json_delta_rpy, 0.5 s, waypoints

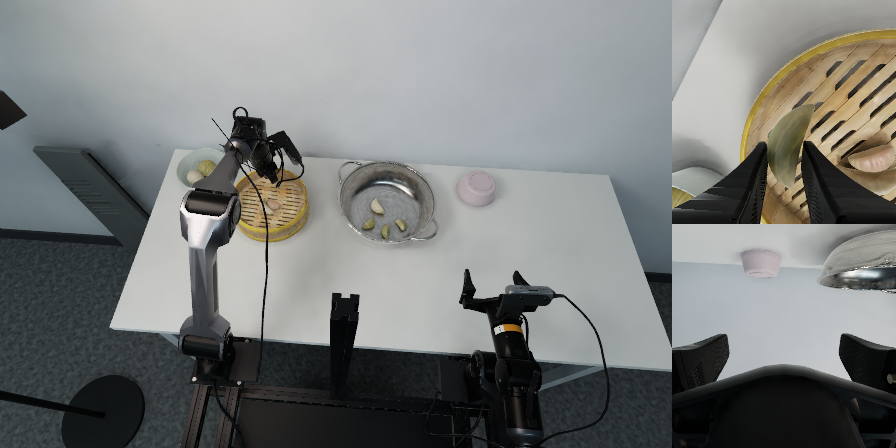R 186 -297 187, 97 1 -25, -3 100 -4, 99. L 498 269 102, 24 2 -97, -78 -59 -20, 22. Camera -188 26 981, 52 3 -86, 8 -100 1

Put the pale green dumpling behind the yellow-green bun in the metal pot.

{"right": {"position": {"x": 0.1, "y": -0.1, "z": 0.2}, "rotation": {"roll": -0.1, "pitch": 0.0, "yaw": 0.0}}, "left": {"position": {"x": -8.9, "y": -199.3, "z": 15.2}, "rotation": {"roll": -5.7, "pitch": -5.4, "yaw": -11.5}, "grip": 0.11}}
